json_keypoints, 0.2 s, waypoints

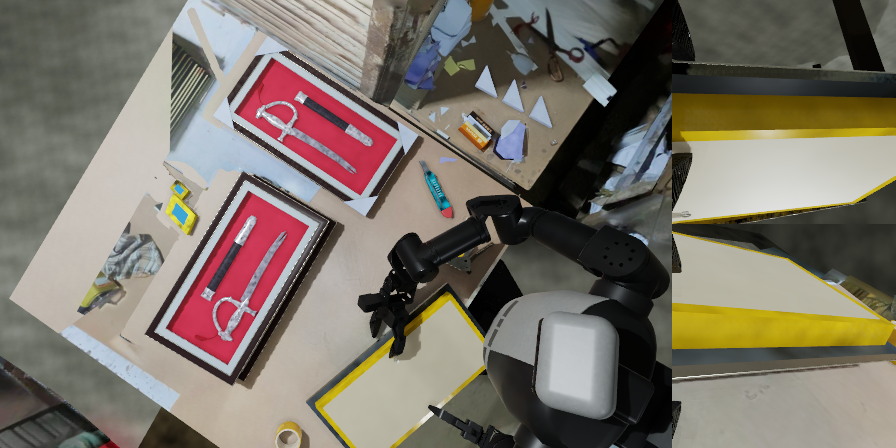R 251 227 52, -26 85 -46, 63 -21 -75, 88. L 15 322 4, 94 6 -34, 34 -21 91, 65. Camera 555 17 1343, 1 -5 -100, -87 -49 2
{"right": {"points": [281.7, 124.5, 107.2, 216.7, 238.0, 92.8, 284.9, 215.4, 12.1]}, "left": {"points": [-98.1, 315.1, 45.0, 29.2, 313.2, 43.0, -0.1, 331.3, -34.6]}}

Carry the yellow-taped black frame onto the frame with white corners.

{"right": {"points": [270.6, 129.5, 101.2, 209.6, 241.9, 82.8, 269.5, 221.7, 10.6]}, "left": {"points": [-98.4, 311.8, 41.8, 21.7, 313.9, 19.7, 5.4, 323.2, -21.4]}}
